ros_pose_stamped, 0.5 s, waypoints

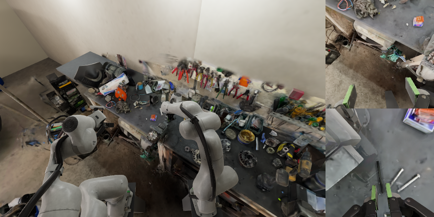R 617 -98 49, -6 20 -98, 96 29 0, 19. L 356 357 399, 50 0 -86, -1 -100 -1, 88. Camera -125 -31 1152, 63 -1 -78, -4 -100 -2
right_pose: {position: {x: 0.6170, y: -0.0982, z: 0.0494}, orientation: {x: -0.593, y: -0.798, z: -0.060, w: 0.085}}
right_gripper: {position: 0.0192}
left_pose: {position: {x: 0.3559, y: 0.3566, z: 0.3990}, orientation: {x: -0.965, y: 0.006, z: -0.261, w: 0.001}}
left_gripper: {position: 0.0876}

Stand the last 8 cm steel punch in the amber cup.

right_pose: {position: {x: 0.6142, y: -0.0896, z: 0.0125}, orientation: {x: -0.582, y: -0.803, z: -0.079, w: 0.106}}
right_gripper: {position: 0.0195}
